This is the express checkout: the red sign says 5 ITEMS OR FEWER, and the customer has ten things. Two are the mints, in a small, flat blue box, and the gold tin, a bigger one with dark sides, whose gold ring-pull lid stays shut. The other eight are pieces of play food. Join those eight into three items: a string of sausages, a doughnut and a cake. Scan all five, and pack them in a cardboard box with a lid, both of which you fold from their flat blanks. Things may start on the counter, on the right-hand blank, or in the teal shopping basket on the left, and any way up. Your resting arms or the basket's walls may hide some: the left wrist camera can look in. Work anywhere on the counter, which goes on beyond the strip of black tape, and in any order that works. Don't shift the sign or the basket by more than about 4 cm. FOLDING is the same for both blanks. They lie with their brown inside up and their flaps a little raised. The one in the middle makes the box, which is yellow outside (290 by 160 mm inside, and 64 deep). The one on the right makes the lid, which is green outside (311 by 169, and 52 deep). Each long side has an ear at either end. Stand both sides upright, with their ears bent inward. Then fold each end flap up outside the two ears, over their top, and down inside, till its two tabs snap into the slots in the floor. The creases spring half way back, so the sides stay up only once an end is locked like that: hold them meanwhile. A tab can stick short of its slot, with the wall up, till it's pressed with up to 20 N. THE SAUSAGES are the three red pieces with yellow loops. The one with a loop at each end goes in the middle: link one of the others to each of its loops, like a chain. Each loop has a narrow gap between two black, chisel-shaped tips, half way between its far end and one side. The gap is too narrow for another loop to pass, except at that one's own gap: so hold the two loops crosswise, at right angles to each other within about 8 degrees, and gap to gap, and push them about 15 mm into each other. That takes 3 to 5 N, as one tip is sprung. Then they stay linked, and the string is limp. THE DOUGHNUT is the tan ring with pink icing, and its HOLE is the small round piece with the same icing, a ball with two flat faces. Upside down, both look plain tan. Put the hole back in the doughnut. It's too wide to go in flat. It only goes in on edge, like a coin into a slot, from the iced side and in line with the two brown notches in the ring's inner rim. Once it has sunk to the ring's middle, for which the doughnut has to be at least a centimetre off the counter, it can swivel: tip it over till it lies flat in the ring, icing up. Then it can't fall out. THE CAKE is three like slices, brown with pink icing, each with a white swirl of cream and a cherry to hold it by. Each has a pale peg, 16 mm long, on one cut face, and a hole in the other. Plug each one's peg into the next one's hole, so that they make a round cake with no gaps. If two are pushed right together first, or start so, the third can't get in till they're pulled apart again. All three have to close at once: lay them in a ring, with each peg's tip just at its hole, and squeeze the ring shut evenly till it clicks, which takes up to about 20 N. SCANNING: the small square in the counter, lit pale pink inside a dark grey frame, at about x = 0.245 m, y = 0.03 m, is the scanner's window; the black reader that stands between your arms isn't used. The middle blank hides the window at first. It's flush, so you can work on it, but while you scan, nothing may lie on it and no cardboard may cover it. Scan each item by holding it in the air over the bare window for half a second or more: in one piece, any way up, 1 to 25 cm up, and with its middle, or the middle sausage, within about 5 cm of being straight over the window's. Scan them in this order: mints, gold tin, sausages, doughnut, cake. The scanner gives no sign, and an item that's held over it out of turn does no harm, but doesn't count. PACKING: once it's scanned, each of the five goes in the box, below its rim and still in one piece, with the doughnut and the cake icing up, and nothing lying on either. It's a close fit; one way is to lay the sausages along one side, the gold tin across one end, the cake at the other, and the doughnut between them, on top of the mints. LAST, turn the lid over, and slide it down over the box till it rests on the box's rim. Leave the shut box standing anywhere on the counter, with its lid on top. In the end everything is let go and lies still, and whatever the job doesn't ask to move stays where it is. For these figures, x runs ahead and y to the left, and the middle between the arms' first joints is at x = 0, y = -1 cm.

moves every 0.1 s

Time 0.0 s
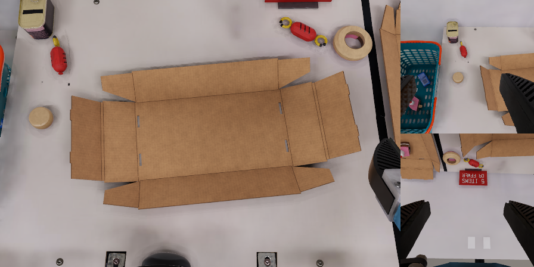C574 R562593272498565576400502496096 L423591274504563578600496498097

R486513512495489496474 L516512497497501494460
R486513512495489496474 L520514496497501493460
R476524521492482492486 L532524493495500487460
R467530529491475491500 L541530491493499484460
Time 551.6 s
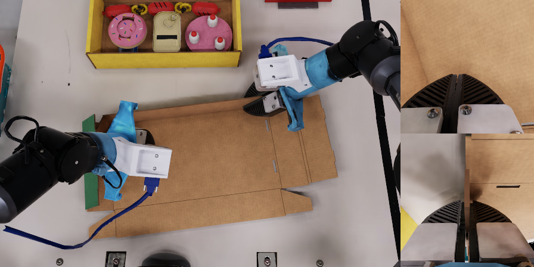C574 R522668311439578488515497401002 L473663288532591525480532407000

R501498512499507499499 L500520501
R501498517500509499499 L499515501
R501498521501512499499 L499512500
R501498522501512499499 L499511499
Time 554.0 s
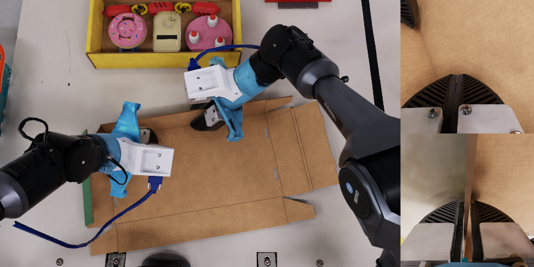C574 R495669304445581480521490403005 L474667290533590528481536408000

R486482533505514505493 L497509493498501502500
R487483533506513505500 L497508492497501502500
R488483532506513505500 L496508492497501502500
R488483532507513505500 L496509492497501502500
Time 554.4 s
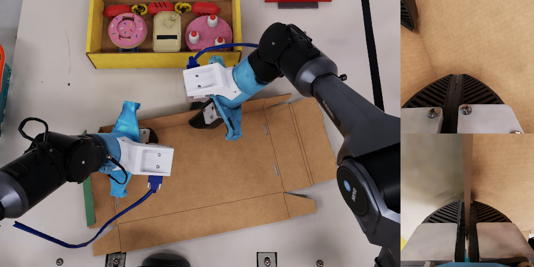C574 R495669304445581479520489403002 L474667290534590529482536409000

R488483532507513505499 L496501491497501502500
R488483532507513505499 L496496491497501502500
R488483532507513505499 L496492491497501502500
R488483531507513505499 L497492493498501502500
R488483532507513505499 L499489495
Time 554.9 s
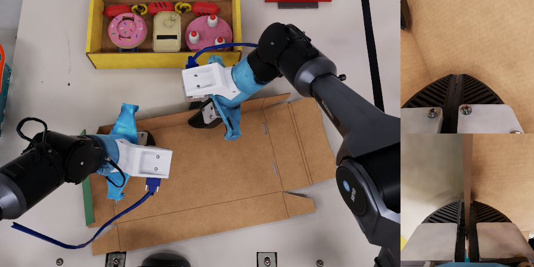C574 R494669305445581480520490403002 L472667288531591526480533408000

R490484530506512505499 L500486498
R491484529505512505499 L502483499
R492484526505512505499 L503480501
R492484525505511505499 L504479503
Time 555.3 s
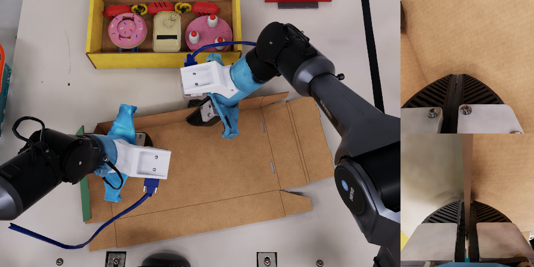C574 R493669306444581482519491402002 L472666287530592524480530407000

R492484524505511505499 L504479503
R493484524505510504499 L504483503
R493484524505510504499 L504485503
R492484523505510505499 L504487503
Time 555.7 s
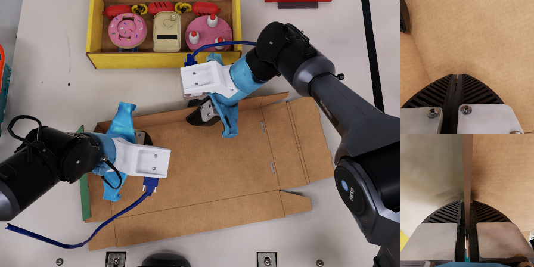C574 R493669306444581482519491402002 L472664287530592524480530407000

R492484523505510505499 L504487503
R493484523505510504499 L504487503502500498500
R493484523505510504499 L504487503502500498500
R493484524505510505499 L503490502
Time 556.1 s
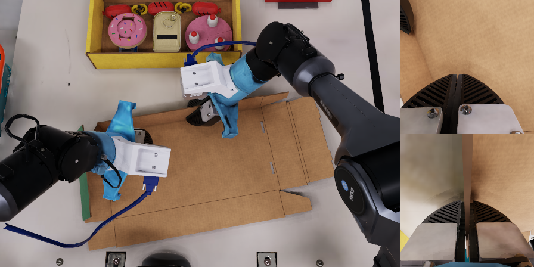C574 R493669306444581482519491402002 L472663288531592524480531407000

R493484524505510505499 L503492502
R492484523505510504499 L503493502
R493484523505510504499 L503493501
R493484523505510505499 L502493501
R493484524505510505499 L502493502
R492484523505510505499 L502493501
R492484523505510504499 L502493501
R493484523505510504499 L503493501
R493484523505510505499 L503493501
R493484524504510505499 L502493501
R500500500500500500499 L500500500500500500500
hold
R499498504
R500498506501503501499
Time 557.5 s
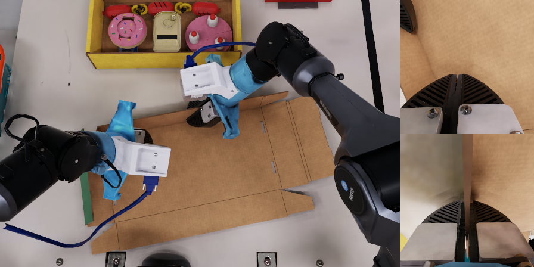C574 R493669305445581481521491403002 L472663288531592524480531407000

R499498507501504501499
R499498508501504501499
R499498508501505501499
R499498508501505501499
R499498508501505501499
R499498508501505501499
R499498508501505501499
R499498507501504501499
R499499507501504500499
R499499505500503500499
R499498505500503501499
R499498505500504501499
R499498506500504500499
R499499506500504500499
R498498506500504501499
R498498506500504501499
R499499506501504500499
R499499506500504500499
R499499505500504501499
R499498505500503501499
R499498505500503500499
R499498505500503500499
R499499506501504500499
R498499506501504501499
R499499506500504501499
R499498505500503500499
R499498505500503500499
R498498505500504501499
R499499506501504501499
R499499506501504500499
R499498505500503500499
R499498505500503501499
R499498505500504501499
R499498506501504500499
R499499506500504500499
R499499504500503500499
R500500501500501500499
R500500501
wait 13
L509509497
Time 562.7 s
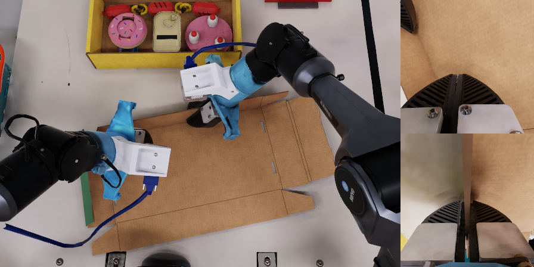C574 R493669305445581481521492403002 L472663287531592524480531407000

L518517493
L515522495
L506524497
R500500500500499500514 L499518499
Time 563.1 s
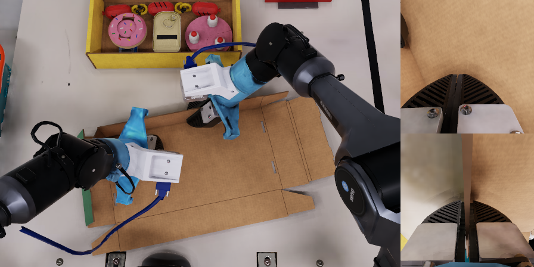C574 R493669305445581481521492403004 L477667286531592525480532407000

R500500500500499500510 L499512499
R500499499500499500505 L499509498
R501499497 L498509497
R501500497 L498509497
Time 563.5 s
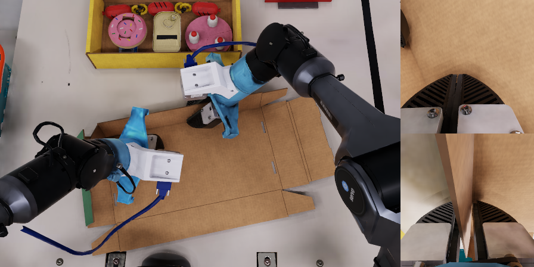C574 R493669306444581482520493402012 L477667287532591526481533408000

R500500497 L498509497
R500499497 L498509497
R501499497 L498509497
R501495497500498501500 L498509497
R501491497501498502500 L498509496
R501488496502498503500 L498508496
R501484496503498504500 L497508496
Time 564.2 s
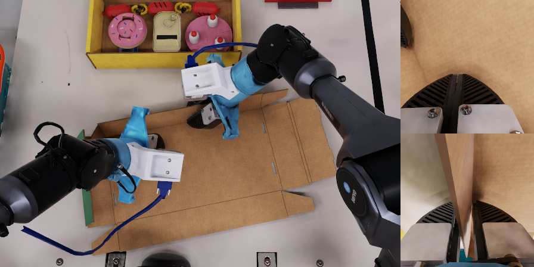C574 R494669306444581483519493402012 L477667287532591527481534408000

R500484496503498504500 L497508495
R499485497502497503500 L496508495497500502500
R498485498502497503488 L496508495497500502500
R498485499501498503488 L496508495497500502500
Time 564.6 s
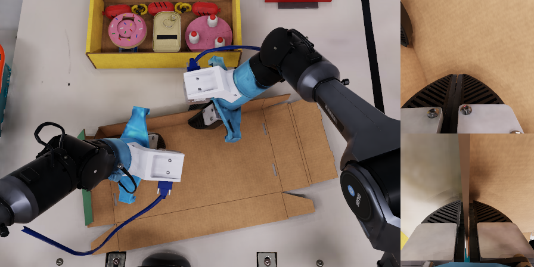C574 R494669305443581483520493402003 L478667287532591527481534408000

R498486500502498503500 L496508495497500502500
R498485502502498503500 L496508495497500502500
R498485502502498503500 L496508495497500502500
R498485502502498503500 L496508495497500502500
R498485502502498503499 L496508495497500502500
R498485502502498503499 L496508495497500502500
R498486502502498503499 L496508495497500502500
R498487501502498503499 L495508495497500502500
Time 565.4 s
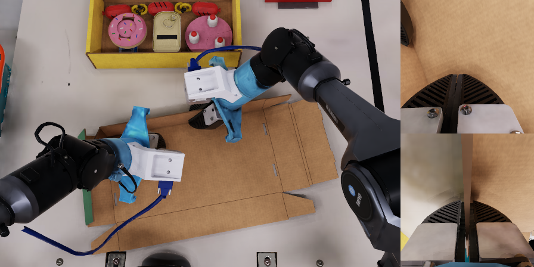C574 R494669305443581483519493402002 L478667288533591527481534408000

R497488501502498503499 L495499494497500502500
R497488501502498502499 L495491494497500502500
R497488501502498502499 L495487495497500502500
R497488502502498502499 L496487496
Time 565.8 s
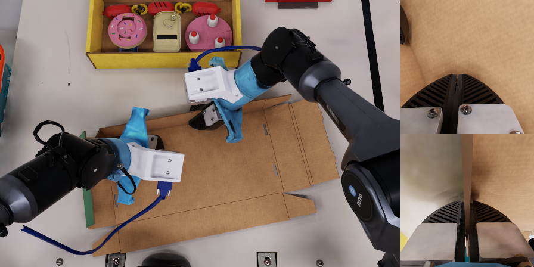C574 R494668304443580482521493402002 L477667286531592524481531407000

R497489503503499502499 L498484499
R497490504503499502499 L499481502
R497491504503499502499 L500479503
R497492504 L501478505503500499500
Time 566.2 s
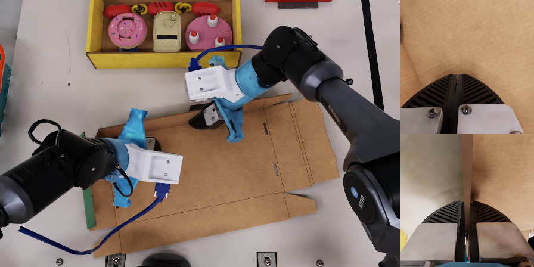C574 R494667304443580482521494402002 L476666284529593521480528406000

R497493504 L502477506504500498500
R497493504 L502476507504499498500
R497493504 L503477506503499498500
R497494504 L503480506503499498500
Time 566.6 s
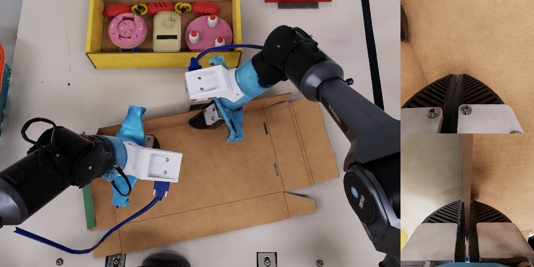C574 R494666304442580482522494403002 L476662284529593521480528406000

R497494503 L503483505503500498500
R497496503 L502485505504500498500
R498497503 L502485505504500498500
R498497502 L503485506504500498500
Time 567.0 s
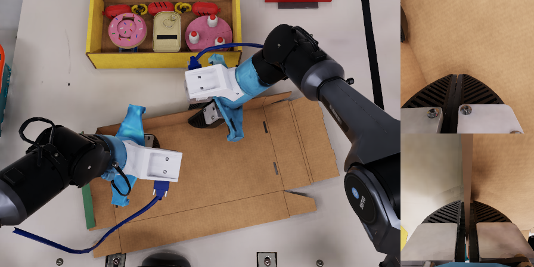C574 R494666304442580483522495403002 L476662284529593522480528406000

R498497502 L503486505503500498500
R498498502 L503487505503500498500
R498498502 L503486505503500498500
R498498502 L503486506504500498500
R498498502 L503486506504500498500
R498498502 L503486506504500498500
R498498502 L503486506503500498500
R498498502 L503486506503500498500
R499499502 L502489504503500498500
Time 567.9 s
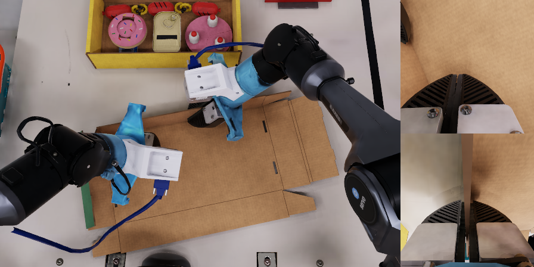C574 R494665305442579483522495403002 L476661285529593522480529406000

L501491503
L501491503
L501492503
L501492503
L501492503
L501492503
L501492503
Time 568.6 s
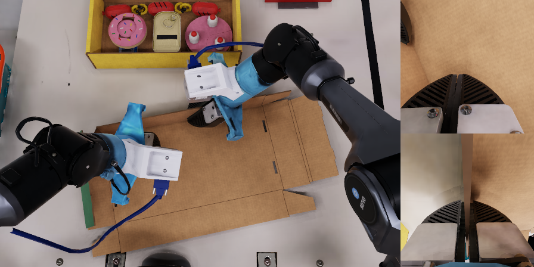C574 R494665305442579483522495403002 L476660285530593523480529406000

L501492503
L501494503
L501496502
L501497502
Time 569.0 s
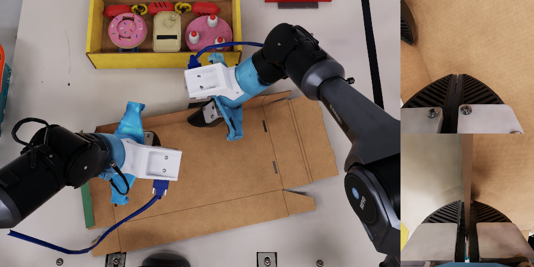C574 R494665305442579483522495403002 L476659285530592524480531407000

L500497502
L500498502
L500498501
L500498501
L500498501
L500498502
L500499501
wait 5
R508501507500503500499 L496496506496497500500
R516501513500506500499 L491493511491494501500
R524502519501508500499 L487492514487491501500
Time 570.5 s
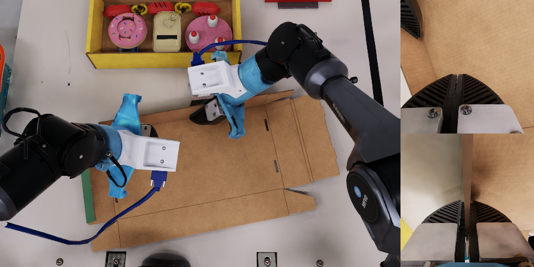C574 R496665307441579485519496402002 L475655288530593522483528405000

R528503522501509500499 L486496512485490501500
R528504521500509500499 L485498510484490501500
R527504519500509500499 L486498509483490501500
R527505518499509500499 L491501505487493500500
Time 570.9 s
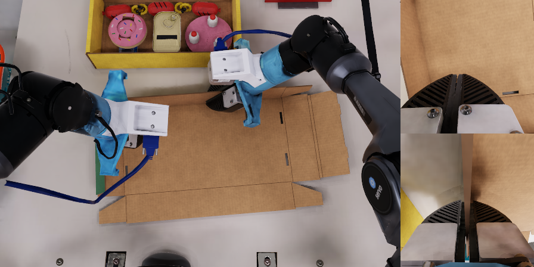C574 R504665314440579493509498400002 L470652294527596512493515401000

R527506519499508500499 L496504500491495500500
R521511514499506500499 L499506497495498500500
R515516509499504500499 L501506496496498500500
R508515503 L501505497497499500500
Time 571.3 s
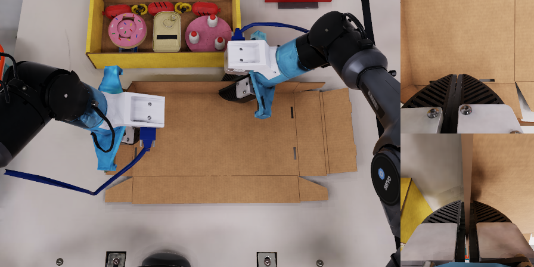C574 R510666320439579498502500400002 L469652294527596510496511401000

R505512499 L501505497497499500500
R504510497 L492505497497499500500
R504510497 L482504497497499500500
R504510497 L476502497497500500500
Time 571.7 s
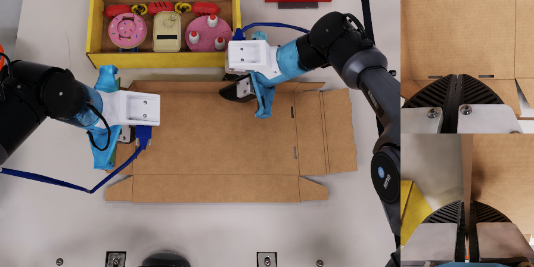C574 R510667320439579499502499400002 L467652295526596510497511401000

R504510497 L473499495
R503509497 L473500494
R502508496 L473502494
R502505497 L482504494
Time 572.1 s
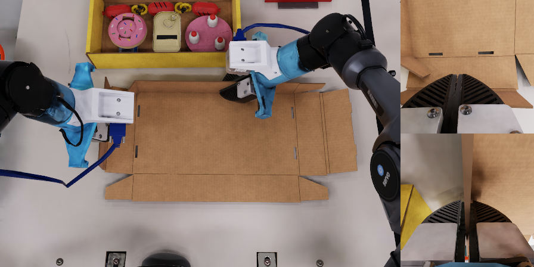C574 R510667320438579499501499400002 L458651295526596510497511401000

R502505497 L492504494
R502505497 L505500490
R502505497 L512497487
R502505497 L515496485
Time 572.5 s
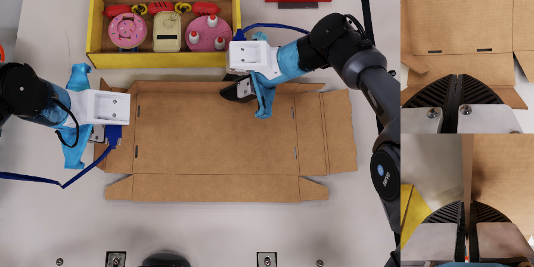C574 R510668320438579499501499400002 L458650294527596510496511401000

R502505497 L511498487497499500500
R502505497 L509499489
R502504497 L508499490
R502504498 L508499490
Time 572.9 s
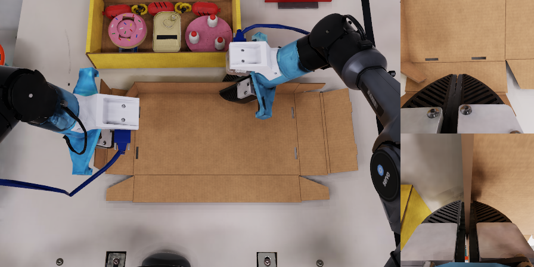C574 R510668320438579498502499400002 L461649291527596509497510401000

R502504498 L508498491
R502504498 L508498492
R502503498 L508498492
R502503498 L506498493
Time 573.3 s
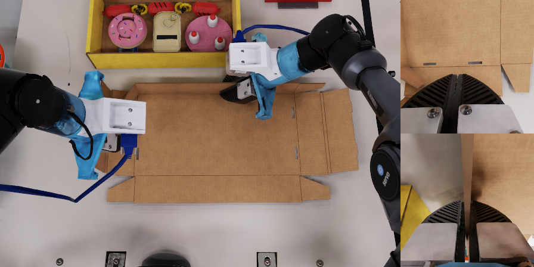C574 R510668320439579498502499400002 L464649290526596508497510401000

R501503499 L504498495
R501503499 L502499497
R501503499 L502500497
R501503498 L501500498
R501502499 L501500498
R502503499 L501500498
R501503499 L501500498
R501502499 L501500498
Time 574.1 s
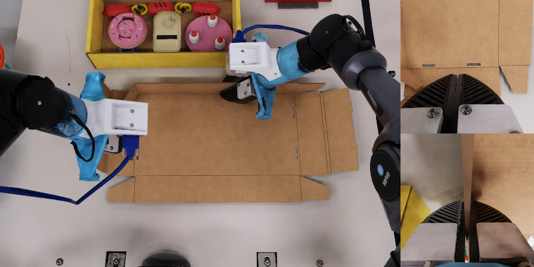C574 R510668320439579498502499400002 L464648289526596508497509400000

R501502499 L501500498
R501502499 L501500498
R501503499
R501503499
R501502499
R501502499
R501502499 L512505493501496499500
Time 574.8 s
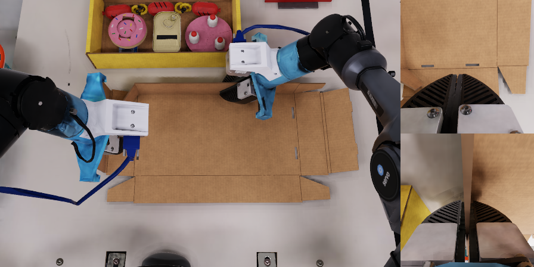C574 R510668320439579498502499400002 L465648288526596508497509400000

R501502499 L525509485501491498500
R501502499 L528511483501489498500
R501502499 L531513483502487497500
R501502499 L532513484503486496500
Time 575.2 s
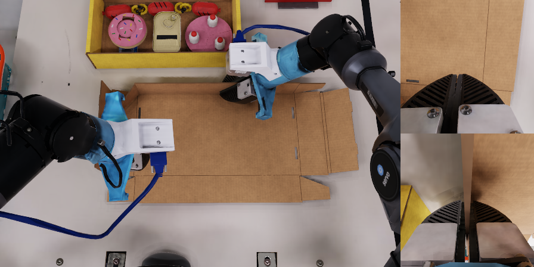C574 R510668320439579498502499400002 L475651282527596511508509401000

R501502499 L529512485503487495500
R501502499 L530512485502486494500
R501501499 L532512484502485493500
L531511486502486494500
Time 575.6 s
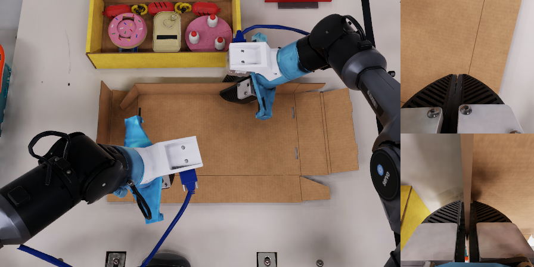C574 R510668320439579498502499400002 L485655275530594517523510403000

L531514486501486493500
R501501499 L532519486501486492500
L524519489500489494500
L517524495500493497500
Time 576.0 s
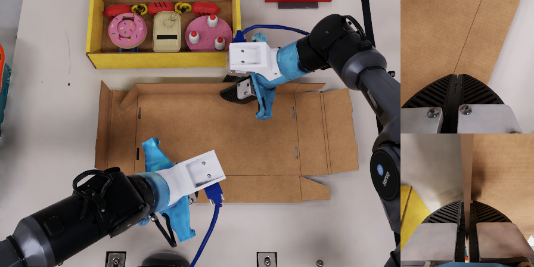C574 R510668320439579498502499400002 L495659271534591523537509408000

L512527500500497499500
L508528501
L505526500
L502522500
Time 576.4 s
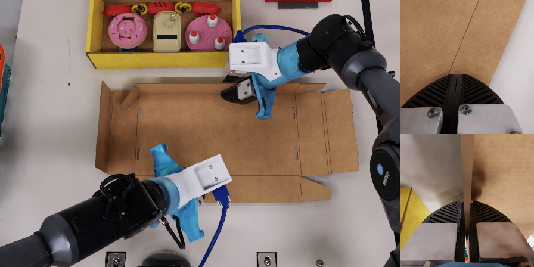C574 R511668320439579498502499400002 L497666270534591523539509408000

L501520501
L500515501
L500512500
R499487498504500500499 L497512499
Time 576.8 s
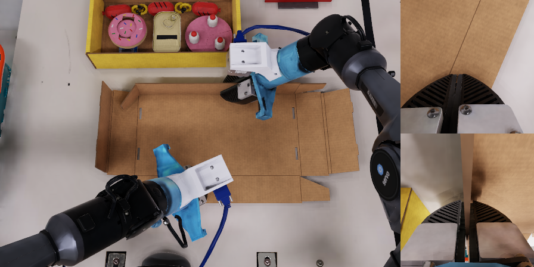C574 R511668319439579498501499400002 L499667271536590524539509408000

R498475497508500500499 L496512498
R498464494512500500499 L496512498
R495454493516499500499 L495512498
R493448490518497500499 L495513499
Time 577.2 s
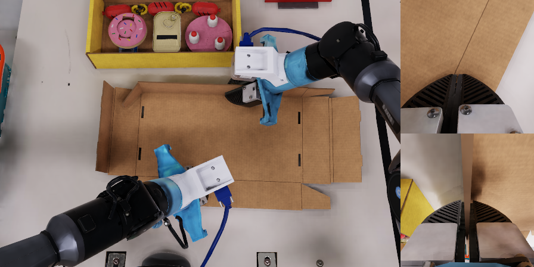C574 R513662317440580506497506400002 L499667271536590524539509408000

R492448488519496501499 L495513499499500503500
R491450485519496501499 L494513499499500503500
R491452482519496501499 L494512499499500503500
R491454478518495501499 L494512499499500503500
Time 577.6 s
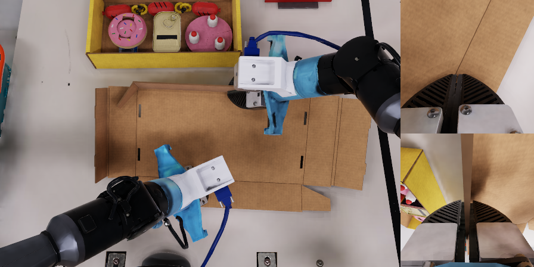C574 R513650313441578520497522402002 L499667271536590525539509408000

R491456474518495501499 L494513499499500503500
R491467481513495501499 L494513499499500503500
R490477488508495501499 L494513499499500503500
R490484493505495501499 L492498494499500503500
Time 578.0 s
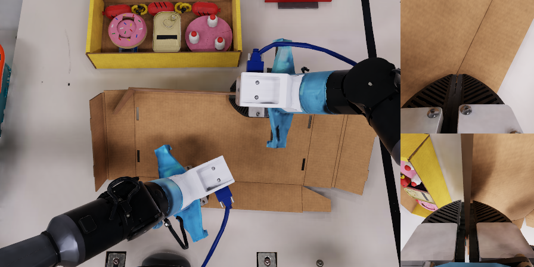C574 R513643309441576527497531405002 L499667271536590525539510408000

R490486494505495501499 L491484489499500503500
R491486494505495501499 L491484489498500503500
R491484497505495501499 L489476490
R491483499506495501499 L486470490
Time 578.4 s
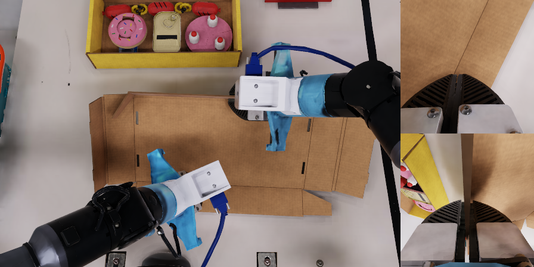C574 R513644307441577526497530405002 L496662268533592523538509408000

R491482499506496501499 L488475492
R492492507501496501499 L479485493
R492502516497496501499 L469494494500499500500
R492507520495496502499 L464499494
